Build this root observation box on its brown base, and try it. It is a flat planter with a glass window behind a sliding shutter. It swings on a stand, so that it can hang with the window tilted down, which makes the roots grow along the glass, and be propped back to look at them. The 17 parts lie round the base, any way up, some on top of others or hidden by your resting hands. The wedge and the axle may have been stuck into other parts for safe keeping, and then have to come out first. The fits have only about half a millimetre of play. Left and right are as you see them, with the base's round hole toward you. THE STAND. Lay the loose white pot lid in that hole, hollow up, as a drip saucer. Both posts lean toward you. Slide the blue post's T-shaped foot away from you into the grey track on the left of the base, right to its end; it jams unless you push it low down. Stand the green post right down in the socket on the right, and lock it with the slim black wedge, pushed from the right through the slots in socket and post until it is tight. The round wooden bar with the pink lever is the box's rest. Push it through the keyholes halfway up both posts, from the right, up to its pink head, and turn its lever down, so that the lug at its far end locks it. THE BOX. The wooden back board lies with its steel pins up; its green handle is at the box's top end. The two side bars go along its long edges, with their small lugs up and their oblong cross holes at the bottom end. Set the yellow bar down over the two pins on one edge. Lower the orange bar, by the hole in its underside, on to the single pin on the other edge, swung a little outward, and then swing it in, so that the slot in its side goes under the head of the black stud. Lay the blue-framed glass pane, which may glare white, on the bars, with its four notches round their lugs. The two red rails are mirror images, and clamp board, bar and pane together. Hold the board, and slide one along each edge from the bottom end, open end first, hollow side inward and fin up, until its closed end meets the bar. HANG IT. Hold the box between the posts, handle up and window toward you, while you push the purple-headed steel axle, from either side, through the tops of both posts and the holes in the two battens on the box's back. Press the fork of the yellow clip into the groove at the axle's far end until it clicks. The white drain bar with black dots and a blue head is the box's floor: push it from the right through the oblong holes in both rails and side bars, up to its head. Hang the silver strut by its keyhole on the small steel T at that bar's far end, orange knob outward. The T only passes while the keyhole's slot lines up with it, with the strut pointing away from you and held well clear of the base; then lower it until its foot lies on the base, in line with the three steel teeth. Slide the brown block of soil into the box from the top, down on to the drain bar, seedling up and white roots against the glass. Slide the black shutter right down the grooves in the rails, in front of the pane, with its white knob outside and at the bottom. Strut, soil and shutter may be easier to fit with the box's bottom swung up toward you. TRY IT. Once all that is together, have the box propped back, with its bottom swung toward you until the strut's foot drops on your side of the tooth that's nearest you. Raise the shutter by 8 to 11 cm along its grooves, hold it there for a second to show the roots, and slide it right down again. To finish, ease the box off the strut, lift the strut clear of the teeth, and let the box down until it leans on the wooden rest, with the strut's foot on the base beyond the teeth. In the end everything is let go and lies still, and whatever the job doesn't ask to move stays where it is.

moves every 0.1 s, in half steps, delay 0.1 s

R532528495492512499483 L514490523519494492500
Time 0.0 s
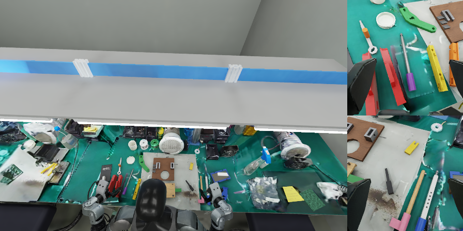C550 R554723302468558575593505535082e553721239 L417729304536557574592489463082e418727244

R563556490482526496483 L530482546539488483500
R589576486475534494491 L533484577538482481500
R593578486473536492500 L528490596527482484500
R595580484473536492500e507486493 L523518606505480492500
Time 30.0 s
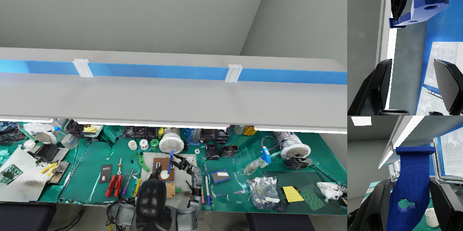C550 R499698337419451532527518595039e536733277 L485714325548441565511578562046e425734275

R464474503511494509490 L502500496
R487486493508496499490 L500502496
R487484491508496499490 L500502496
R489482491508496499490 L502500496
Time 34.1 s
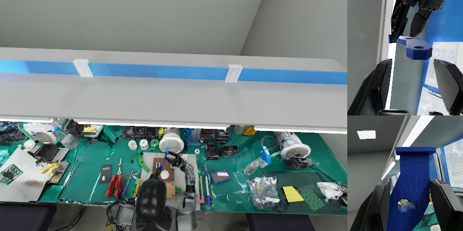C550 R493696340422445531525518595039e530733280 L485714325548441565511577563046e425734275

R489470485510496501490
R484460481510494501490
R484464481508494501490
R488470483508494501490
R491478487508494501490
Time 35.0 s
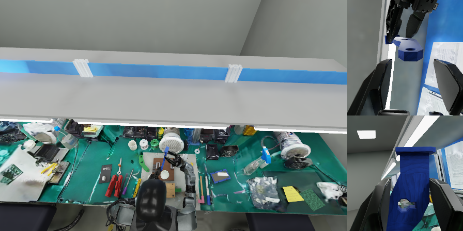C550 R493694339422445531525518595039e530733280 L485714325548441565511577563046e425734275

R493488493508494501490
R493486493510496501490
R495486492510496501490
R493488493510496501490
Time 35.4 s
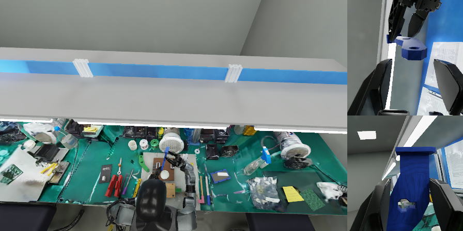C550 R493695340422445531525518595039e530733280 L485714325548441565511577563046e425734275

R493488493510496501490
R493486493510496501490
R491484491508496499490
R491482491508496499490
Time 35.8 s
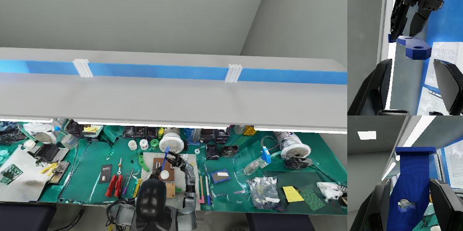C550 R493696340423445531525518595039e530733280 L485714325548441565511577563046e425734275

R491480491508496499490
R491482491508494501490
R491482491510496501490
R493482491510496501490
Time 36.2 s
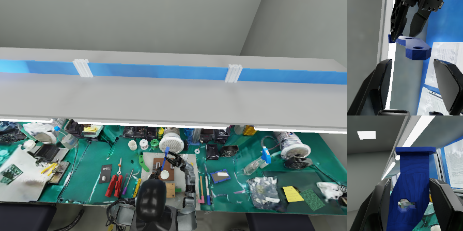C550 R493696340422445531525518595039e530733280 L485714325548441565511577563046e425734275

R493480491510496501490
R491482491508494499490
R491482491508494499490
R491482491508494499490
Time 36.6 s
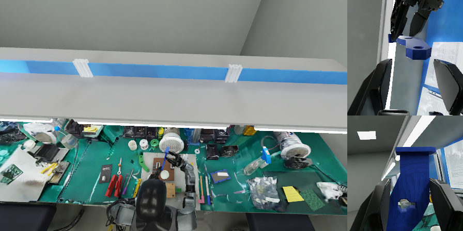C550 R493696340423445531525518595039e530733280 L485714325548441565511577563046e425734275

R491480491510496501490
R491480489510496501490
R487470485510496501490
R482460481510496501490
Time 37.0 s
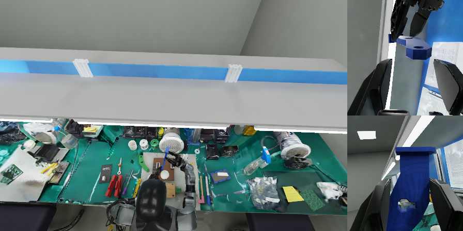C550 R493696340422445531525518595039e530733280 L485714325548441565511577563046e425734275

R482464481508494501490
R486472483508492501490
R489480487508492501490
R491484489508494501490
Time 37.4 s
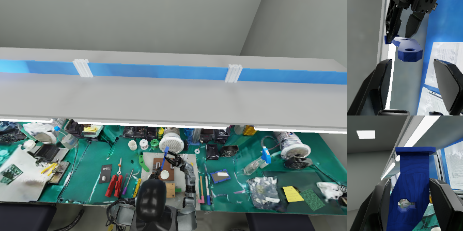C550 R493694339422445531526518595039e530733280 L485714325548441565511577563046e425734275

R493484489508494501490
R493486491508494501490
R493490493508494501490
R495488492510494501490
R495488492510496501490
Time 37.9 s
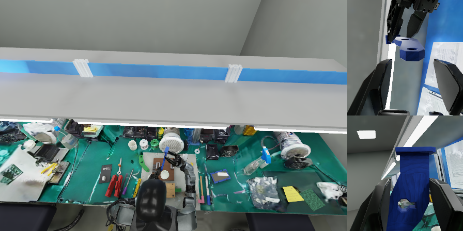C550 R493695339422445531525518595039e530733280 L485714325548441565511577563046e425734275

R493488493510496501490
R493488493510496501490
R493488493508494501490
R491486491508494501490
